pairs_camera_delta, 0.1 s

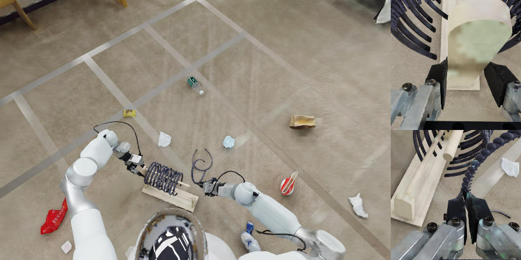R 14 282 1295, -71 0 71, 11 -99 11, 4. L -277 244 1380, 53 66 53, -36 74 -56, 38. Camera 1510, 2 -45 -89

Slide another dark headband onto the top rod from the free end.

R: position x=-2 y=+11 z=-21 rotation rx=-5.3 ry=-3.2 rz=+6.5 grip=-4 | L: position x=+0 y=+0 z=+0 rotation rx=+0.0 ry=+0.0 rz=+0.0 grip=-38
